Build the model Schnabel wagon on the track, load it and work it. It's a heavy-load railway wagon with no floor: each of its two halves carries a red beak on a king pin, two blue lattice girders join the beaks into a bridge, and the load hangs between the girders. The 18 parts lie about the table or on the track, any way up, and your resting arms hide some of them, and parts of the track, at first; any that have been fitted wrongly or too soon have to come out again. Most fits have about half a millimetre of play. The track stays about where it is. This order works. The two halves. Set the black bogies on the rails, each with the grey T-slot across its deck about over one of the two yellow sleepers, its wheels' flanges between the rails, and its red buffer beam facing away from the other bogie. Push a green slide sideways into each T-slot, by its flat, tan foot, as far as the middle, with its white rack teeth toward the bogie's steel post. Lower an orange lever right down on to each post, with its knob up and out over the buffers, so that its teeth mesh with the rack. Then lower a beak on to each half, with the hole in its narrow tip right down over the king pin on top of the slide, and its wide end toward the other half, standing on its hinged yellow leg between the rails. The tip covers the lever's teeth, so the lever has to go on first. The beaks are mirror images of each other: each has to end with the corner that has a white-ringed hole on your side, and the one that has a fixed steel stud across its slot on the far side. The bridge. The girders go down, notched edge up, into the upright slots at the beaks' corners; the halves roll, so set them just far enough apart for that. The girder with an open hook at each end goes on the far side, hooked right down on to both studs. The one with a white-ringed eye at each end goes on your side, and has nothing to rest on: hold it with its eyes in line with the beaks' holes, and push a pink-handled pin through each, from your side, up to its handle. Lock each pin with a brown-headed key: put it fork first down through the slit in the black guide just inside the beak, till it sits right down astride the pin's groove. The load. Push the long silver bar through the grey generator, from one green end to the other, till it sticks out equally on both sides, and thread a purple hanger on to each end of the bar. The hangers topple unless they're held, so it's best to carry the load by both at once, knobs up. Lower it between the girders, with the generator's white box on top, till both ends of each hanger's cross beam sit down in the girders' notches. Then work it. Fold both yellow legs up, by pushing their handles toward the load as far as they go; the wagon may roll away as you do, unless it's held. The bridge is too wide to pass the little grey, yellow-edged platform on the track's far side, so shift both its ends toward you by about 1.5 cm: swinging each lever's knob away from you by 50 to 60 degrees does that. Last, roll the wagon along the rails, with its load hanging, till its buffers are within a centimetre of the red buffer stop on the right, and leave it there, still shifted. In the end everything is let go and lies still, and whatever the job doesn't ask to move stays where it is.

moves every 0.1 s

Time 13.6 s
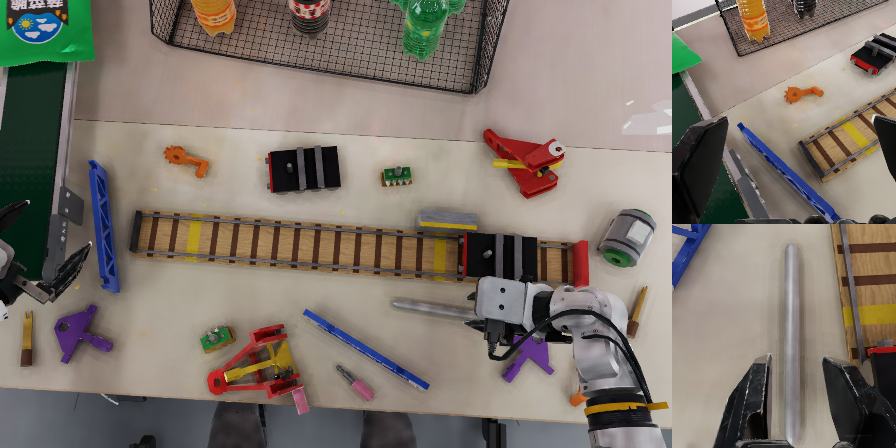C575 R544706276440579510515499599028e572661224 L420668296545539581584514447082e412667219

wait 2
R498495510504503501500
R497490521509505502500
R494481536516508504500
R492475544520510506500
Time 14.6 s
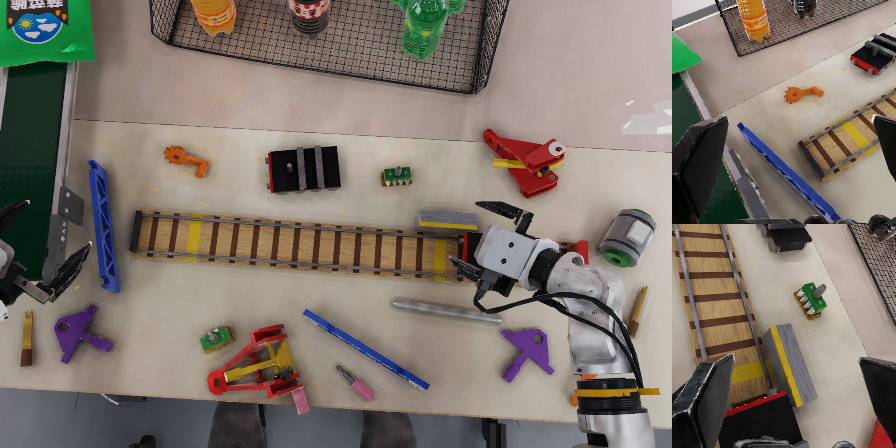C575 R541688303439557556542463583075e569665229 L420668296545539581584514447082e412667219

R507443551528521513508
R510441548527522514500
R517439542526523515500
R521437538526524516500
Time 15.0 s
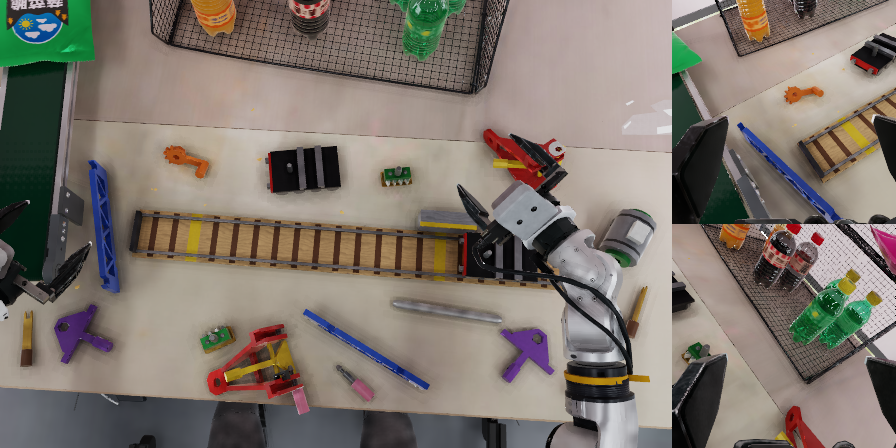C575 R545669319452525584568449553080e567668233 L420668296545539581584514447082e412667219

R526439531524525517500
R529441526523525518500
R534446519522526519500
R536449515521526520500
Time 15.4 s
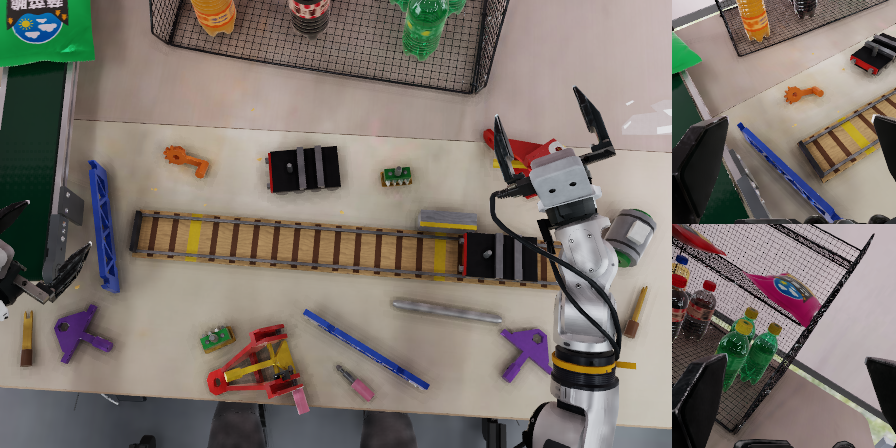C575 R554652327475495597587455520080e563670237 L420668296545539581584514447082e412667219

R540457509518526521500
R541463505517526521500
R541475499514526522500
R540482496513527523500
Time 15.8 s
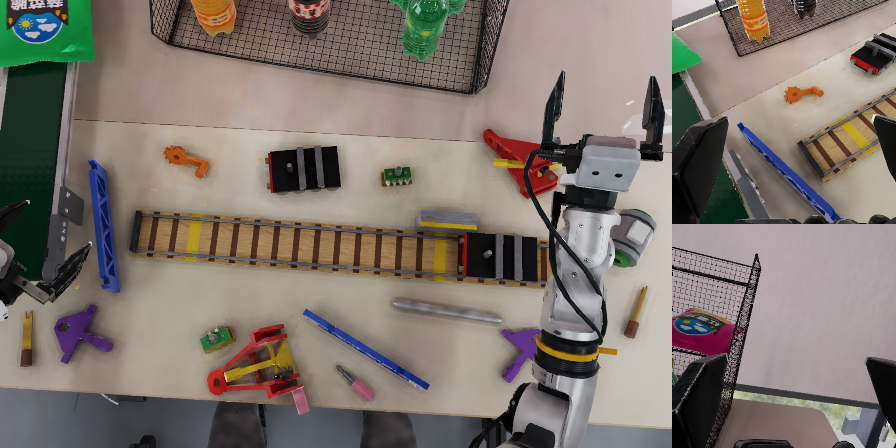C575 R571639329517472595596483478080e558673243 L420668296545539581584514447082e412667219

R539491493510527524500
R536496491509526524500
R532510488506526525500
R526520487504525525500
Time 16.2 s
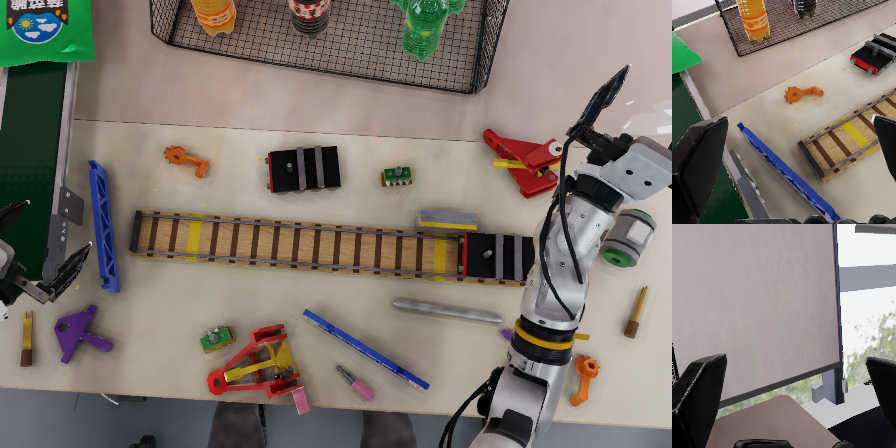C575 R583640326551474582586513451080e552675246 L420668296545539581584514447082e412667219

R518529486501525526500
R513533485499524526500
R503542485495523525500
R496546483493522525500
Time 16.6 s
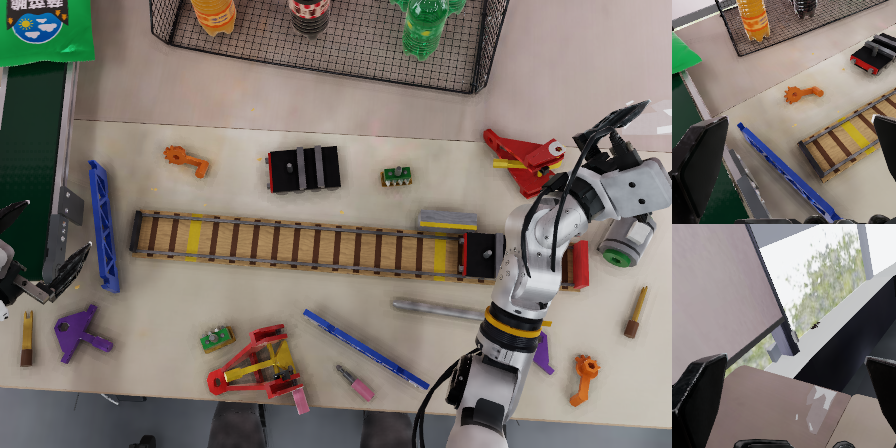C575 R591658318582503558552539424080e542678250 L420668296545539581584514447082e412667219

R484551482489521524500
R476553482487519524500
R467551481485517522500
R462547480484515520500
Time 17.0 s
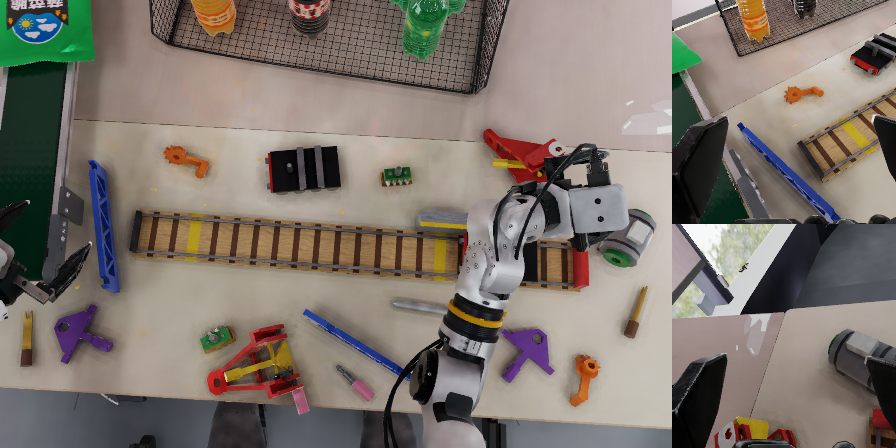C575 R583681310586540532517537409080e532680252 L420668296545539581584514447082e412667219

R455544479482512518500
R453540479481510516500e464497502
R454531481482507512500e464495501
R458523481483506509500
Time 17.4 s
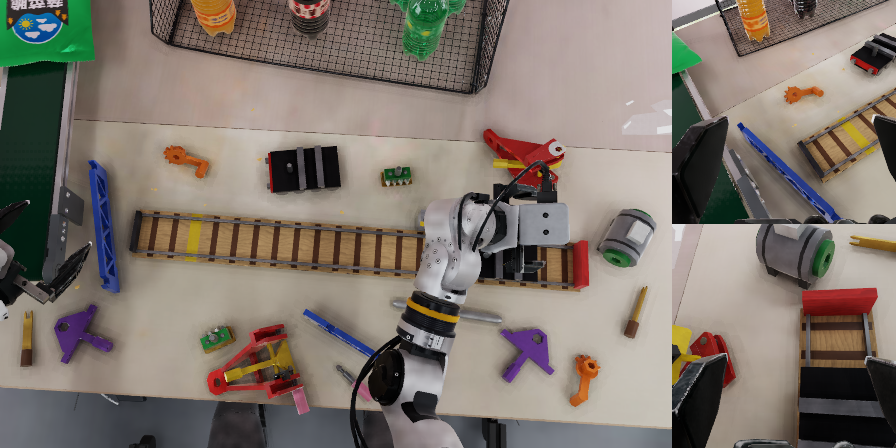C575 R568699301575566508497516401080e521680252 L420668296545539581584514447082e412667219

R467513483486504505500
R469508488489501503500
R475500495493499501500
R480497498495499499500e481491501
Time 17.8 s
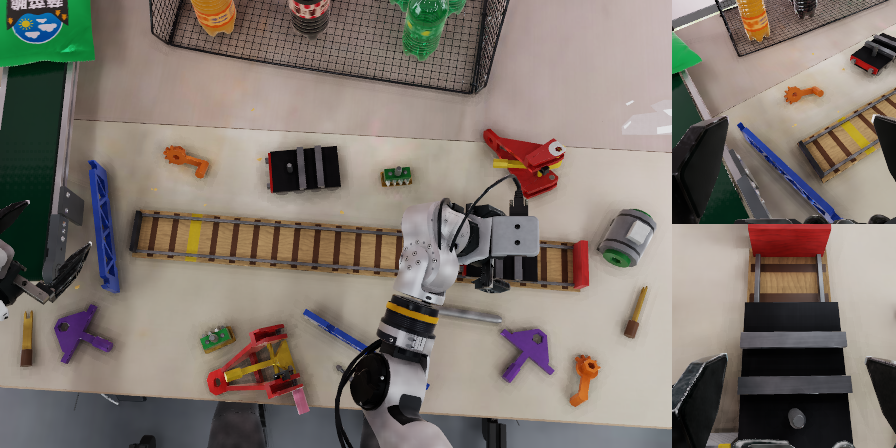C575 R559706294568573493490500400080e516679251 L420668296545539581584514447082e412667219

R488492503498498497500e484491502
R493489506500497496500
R498487507501497495500
R496486508502496495500
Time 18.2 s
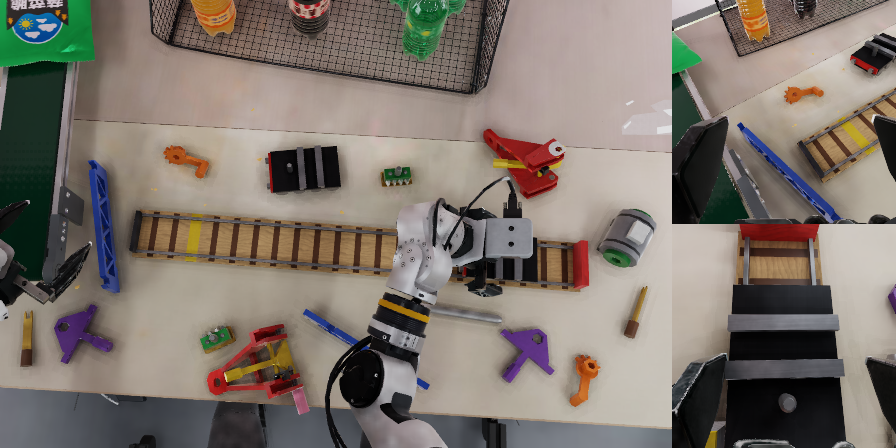C575 R558707293567574491490497401080e513678252 L420668296545539581584514447082e412667219

R496486508502496495500
R496486509502496495500
R497488508502497496500
R497491506502498497500
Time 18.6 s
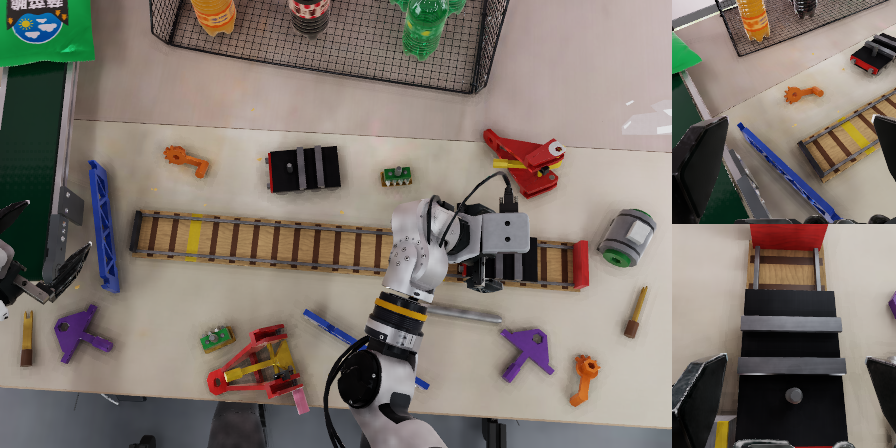C575 R557705294570571494492498400080e512677252 L420668296545539581584514447082e412667219

R498495503
R499498502
hold
hold
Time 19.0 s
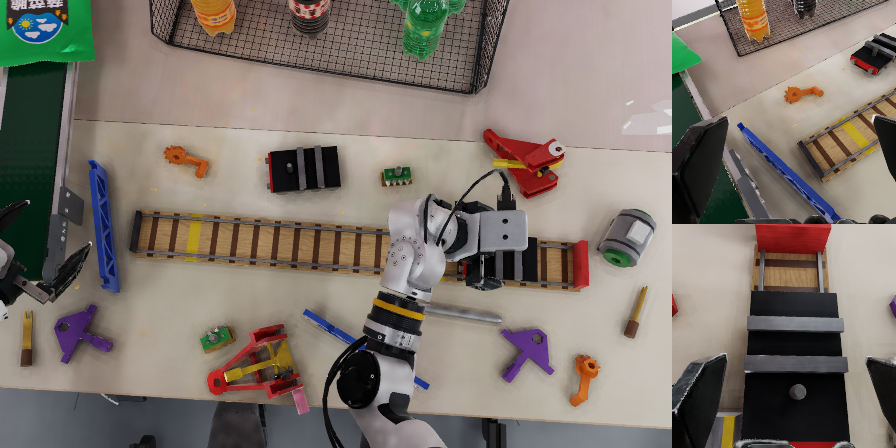C575 R557704295570571494493499400080e512677252 L420668296545539581584514447082e412667219

hold
hold
R508509499
R515517499501501500500
R514518498
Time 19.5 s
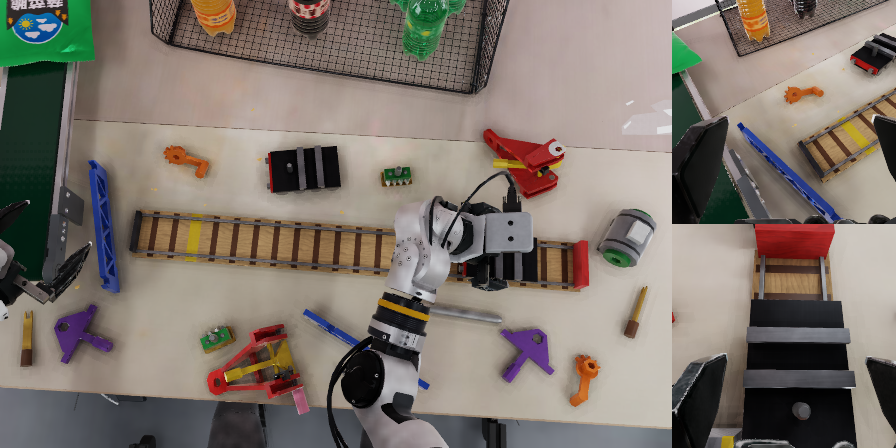C575 R559705295571570495493500400080e513678252 L420668296545539581584514447082e412667219

R509515498
R506512498e497498501
R507512498e496497501
R508511496
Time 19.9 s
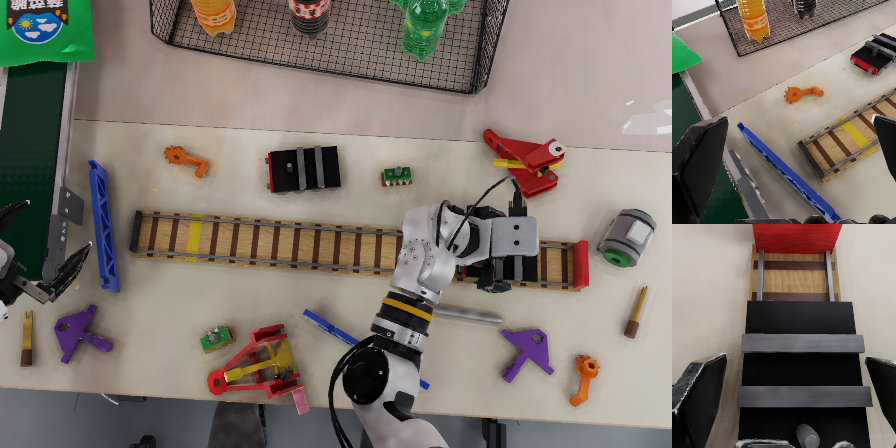C575 R562709295570571495492501400080e514678252 L420668296545539581584514447082e412667219

R506507497
R503504498
R502502498500500500460
R502502498500500500460
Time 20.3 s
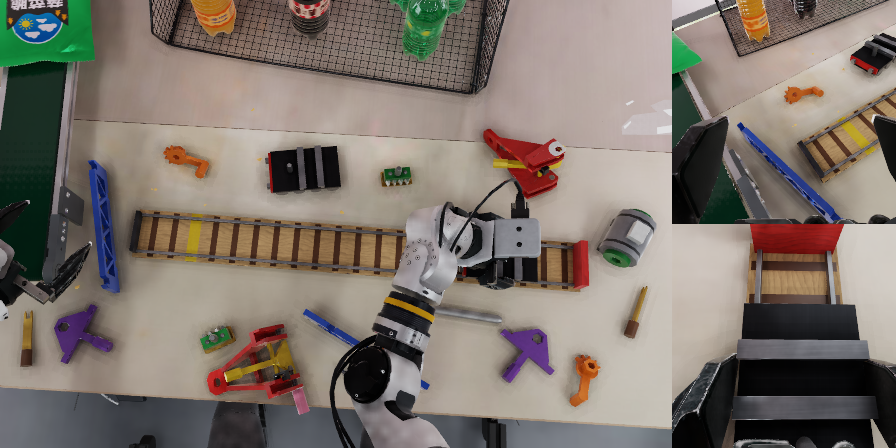C575 R563710295570571495492501400065e514678252 L420668296545539581584514447082e412667219

R502502498499500500460
R501502498500501500460
R501502498500500500460
R501502498500500500460
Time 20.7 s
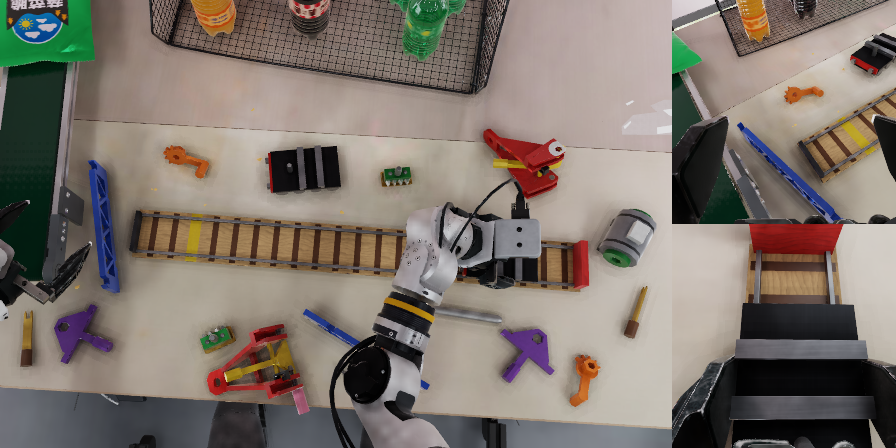C575 R563710295570571495492501400064e514678252 L420668296545539581584514447082e412667219

R501489498
R500477498
R500478499
R502481502
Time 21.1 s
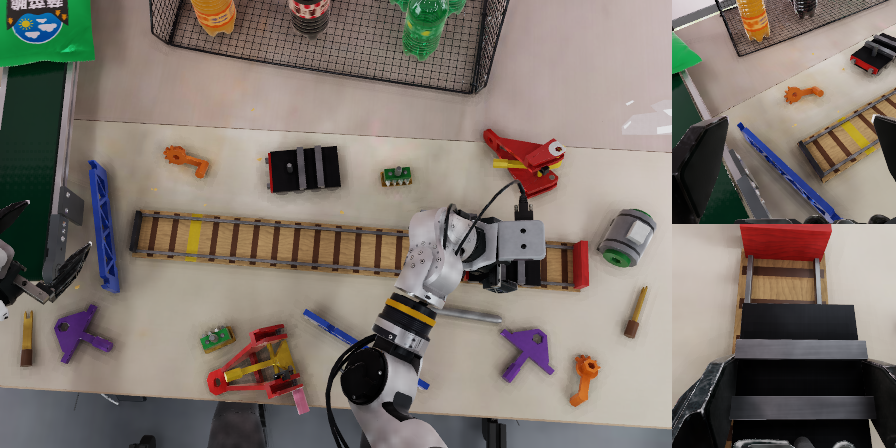C575 R563708293569572493493497400064e513678252 L420668296545539581584514447082e412667219

R501486507503501498490
R501487506503501498490
R501488506503501498490
R501488506504501498490
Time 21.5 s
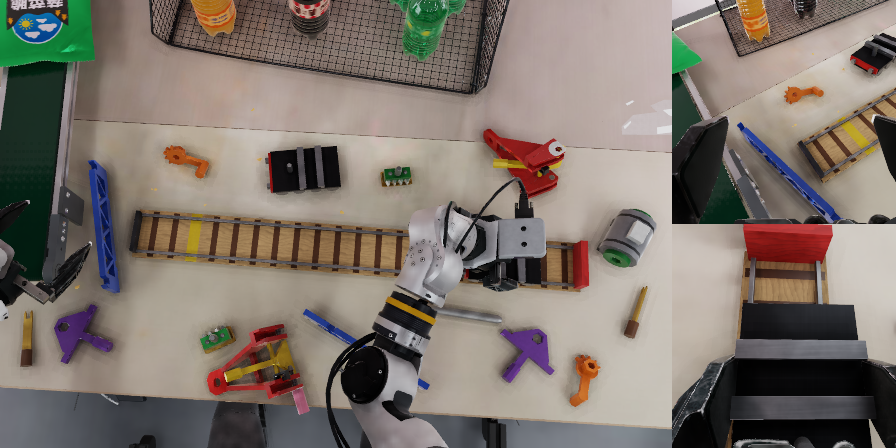C575 R563707293569572493493497400064e513677252 L420668296545539581584514447082e412667219

R501490505503501498490
R502493503
R501496501
hold
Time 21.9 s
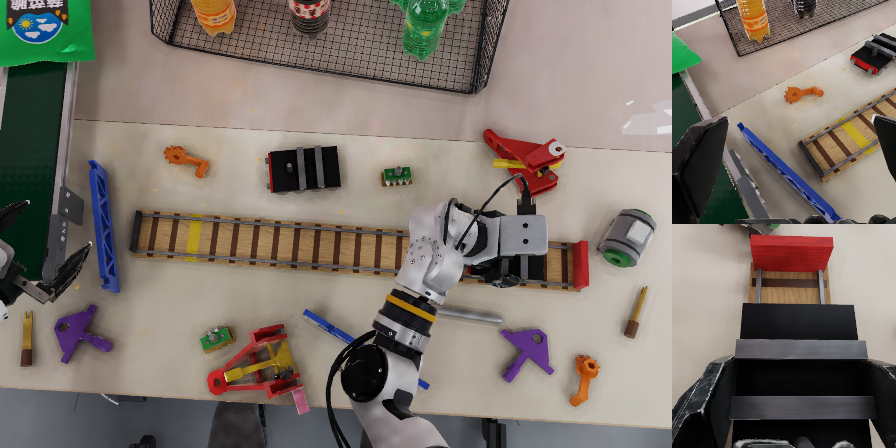C575 R563705294570571494492500400064e513677253 L420668296545539581584514447082e412667219

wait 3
R503493510504496498490
R507486519508493495490
R511475532513487492490
R512468539516484489490
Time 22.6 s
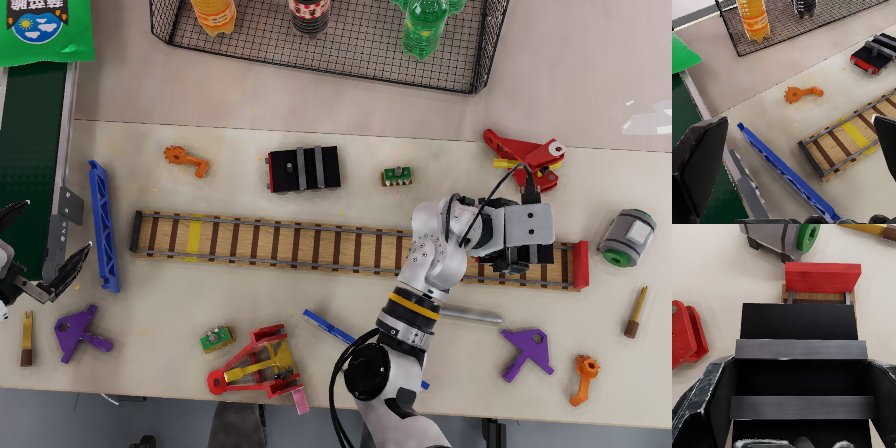C575 R565701299574567504499507400064e514676253 L420668296545539581584514447082e412667219

R510458547518479486490
R508450552520477484490
R502443553521474482490
R495441552521472482490
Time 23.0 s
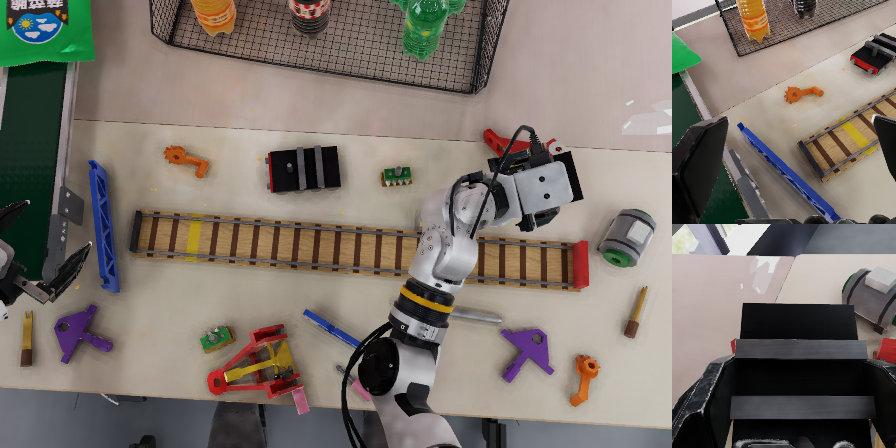C575 R569684318579545542532528409064e519675255 L420668296545539581584514447082e412667219

R485442549518470482490
R480441546518470481490
R473442541516469481490
R468442538516468480490
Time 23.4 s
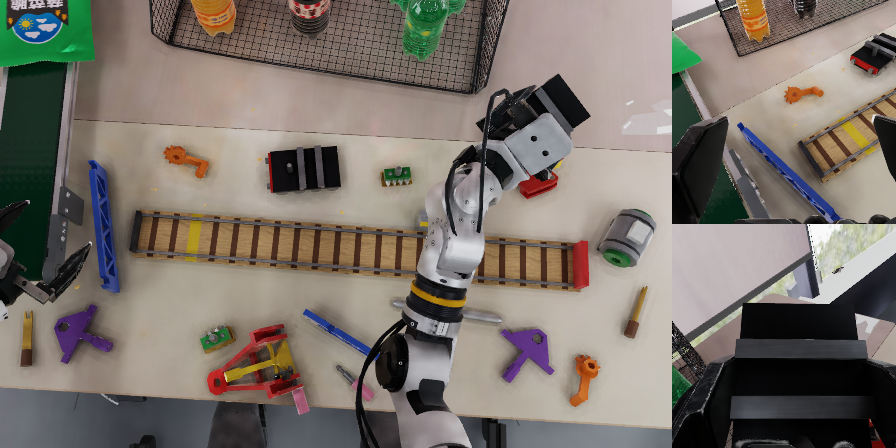C575 R563665334565518574568530433064e524674257 L420668296545539581584514447082e412667219

R460451532513467481490
R457454526512467481490
R452464520509467482490
R450470515507467482490
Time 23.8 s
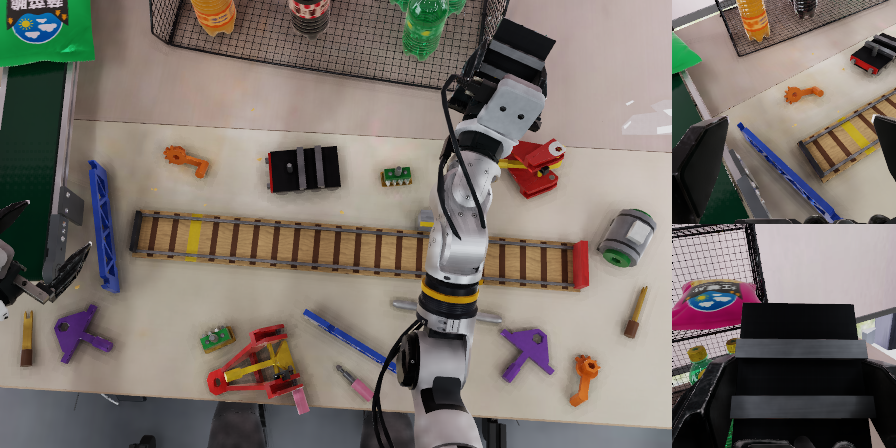C575 R547652344531498595594513469064e529673258 L420668296545539581584514447082e412667219

R448480509505467483490
R448487504503467483490
R449499497501467484490
R450505493499467484490
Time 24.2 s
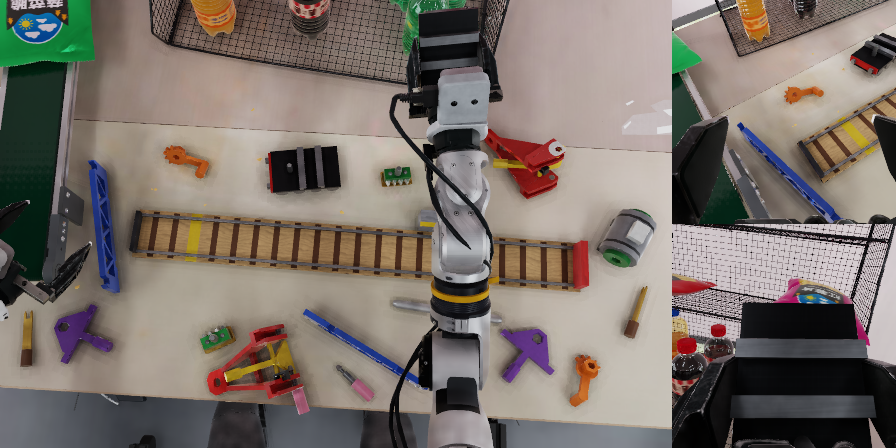C575 R528651346489498599599488511064e534672257 L420668296545539581584514447082e412667219

R454513486497467485490
R458515482496468486490
R463524476494468487490
R467528472492469488490
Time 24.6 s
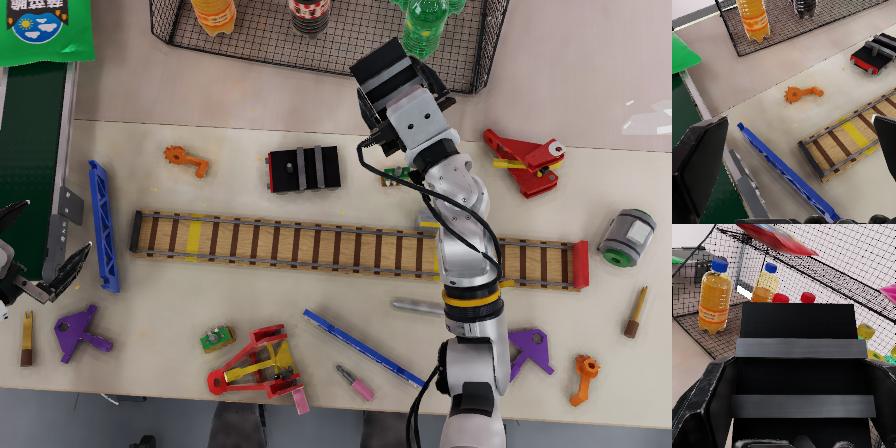C575 R511663339452516586581470551064e540672256 L420668296545539581584514447082e412667219

R475534467490470488490
R481537464488471489490
R489542460485473489490
R494542459484474490490
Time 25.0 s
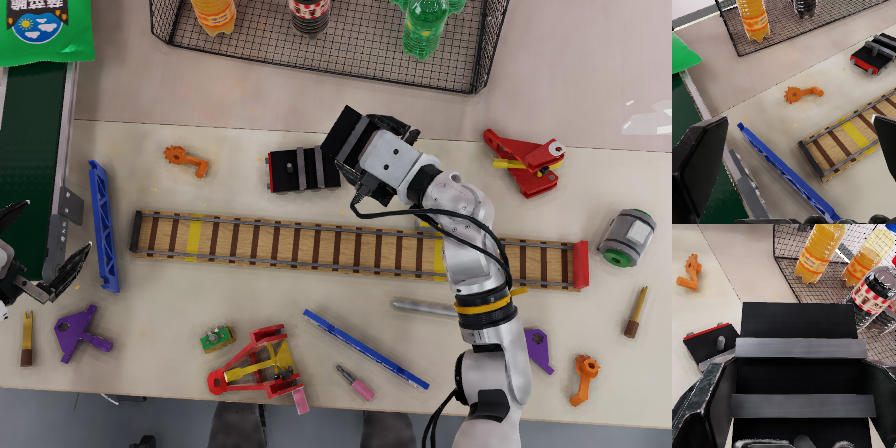C575 R504682325432544558549469582064e545673253 L420668296545539581584514447082e412667219

R501542457483476492490
R506541456482478493490
R510534460483482495490
R512528465485485496490
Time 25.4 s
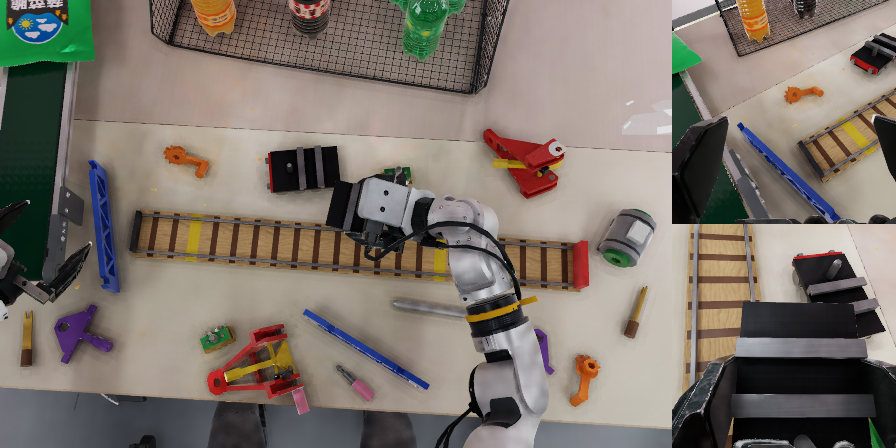C575 R505700308429566524519486597064e549673251 L420668296545539581584514447082e412667219

R512519473488490498490
R513514477489493499490
R511507485492496501490
R508502491494498503490
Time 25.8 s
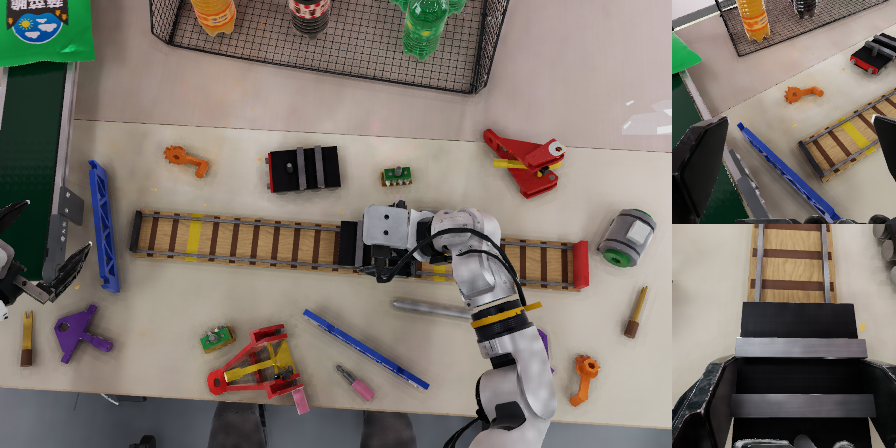C575 R508708298433574505506499600064e551673249 L420668296545539581584514447082e412667219

R504496499498501505490
R503492503499503506490
R502490506500504507490
R502489506500504507490
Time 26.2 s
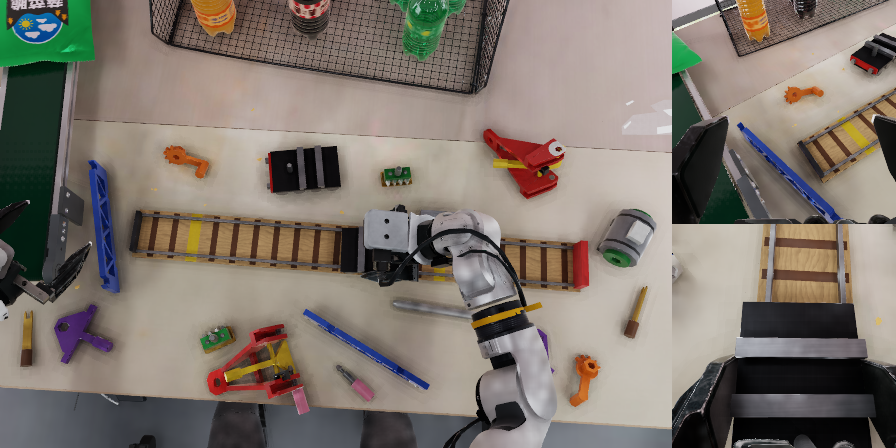C575 R509710297433575502504501600064e551673249 L420668296545539581584514447082e412667219

R501489507501505507490
R500488507501504507490
R500489506501504506490
R499491505501503505490
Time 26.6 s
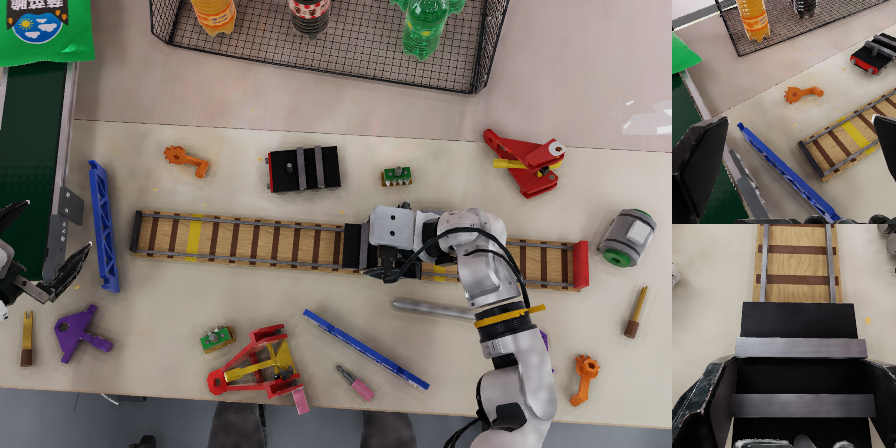C575 R509708298431572504506501600064e551674249 L420668296545539581584514447082e412667219

R499495502501501503490
R499498501
hold
hold
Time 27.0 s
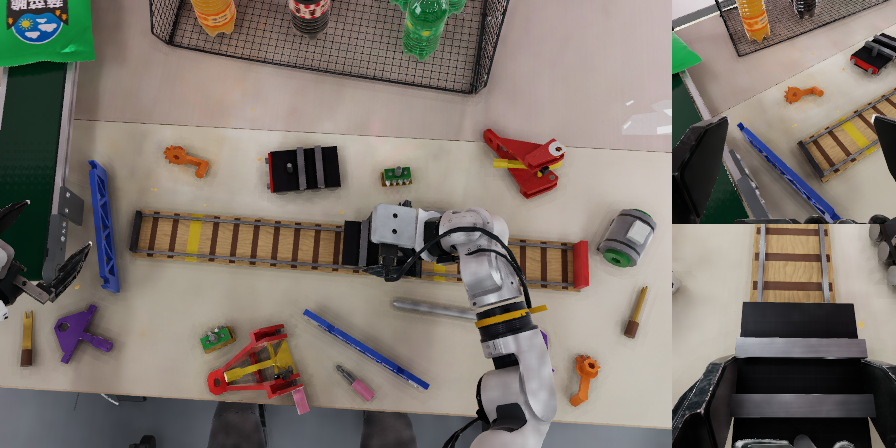C575 R509707299429571505507500600064e551674249 L420668296545539581584514447082e412667219

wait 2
R500503500
R500505500
R500508500
R501509500
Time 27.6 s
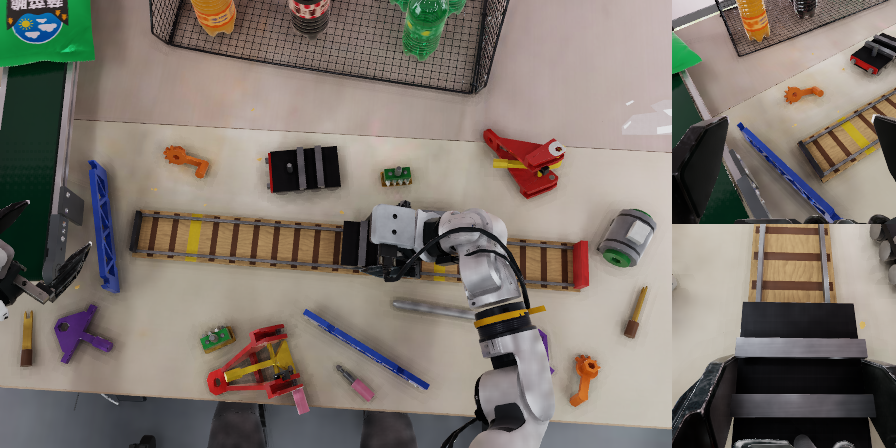C575 R509708299428570505507500600064e551674249 L420668296545539581584514447082e412667219

R501510500
R502510500
R501508499
R501506499
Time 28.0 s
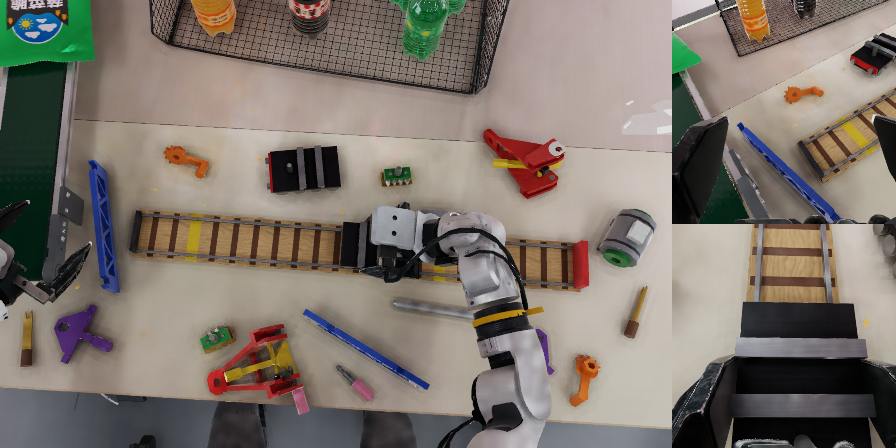C575 R509710299428569505507500600064e550674249 L420668296545539581584514447082e412667219

R502505499
R502505500e503497501
R502505500
R502504500
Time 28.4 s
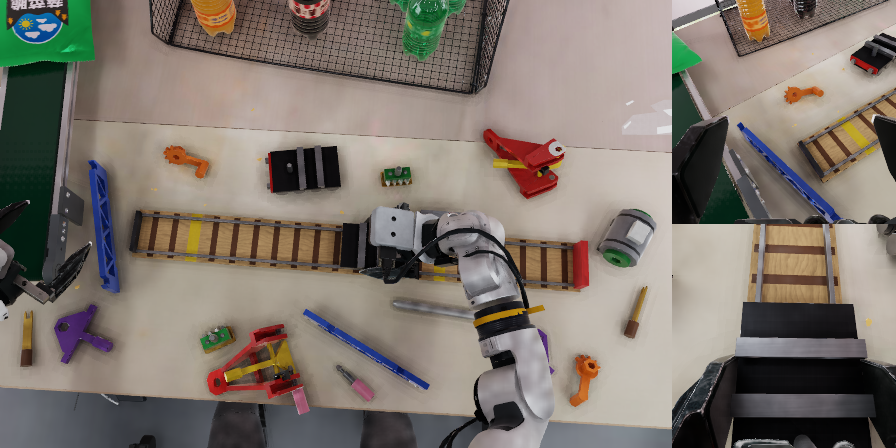C575 R509710299428570505506500600064e550674249 L420668296545539581584514447082e412667219

R502503500
R502503500
R502503500499501499517
R502503500499501499517
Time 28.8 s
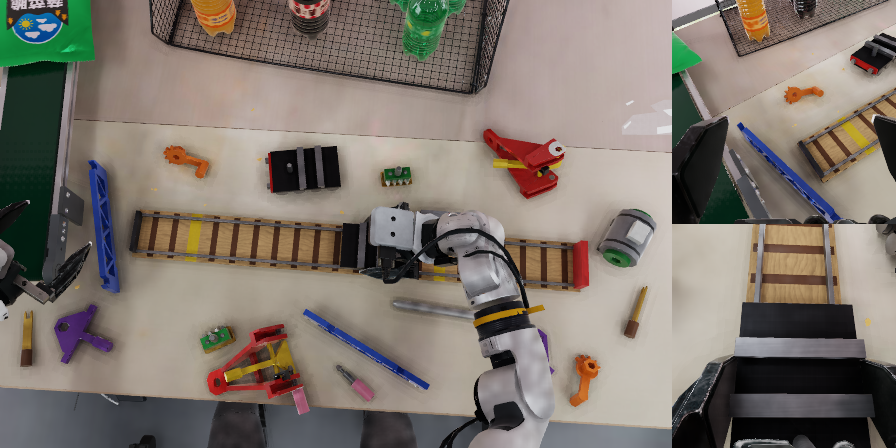C575 R509710299429570506507499600071e550674249 L420668296545539581584514447082e412667219

R502502500499501499515
R501502497
R500501497
R500501498
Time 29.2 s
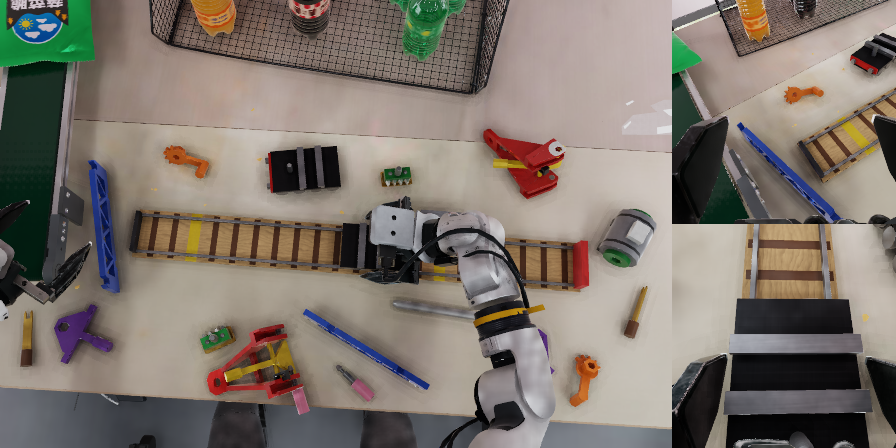C575 R509711299429570506508499600080e551674249 L420668296545539581584514447082e412667219

hold
R506493499
R513486498
R515479499
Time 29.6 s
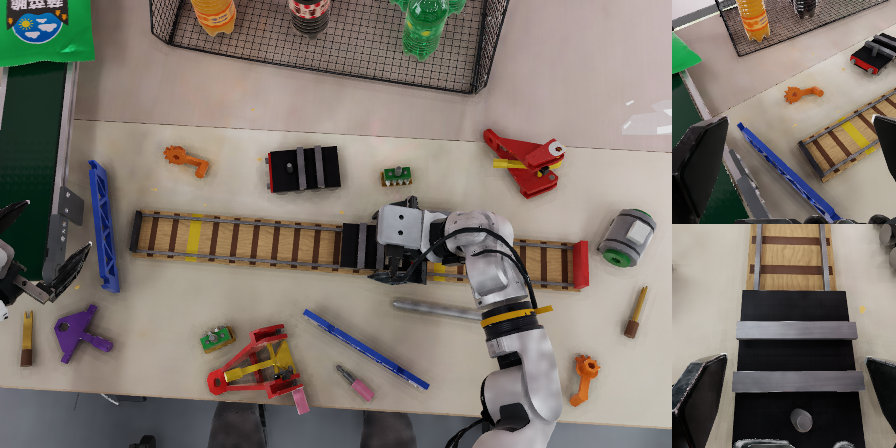C575 R512708299430571506508500600080e552672249 L420668296545539581584514447082e412667219

R514477499
R508485499
R503491500
R499496501
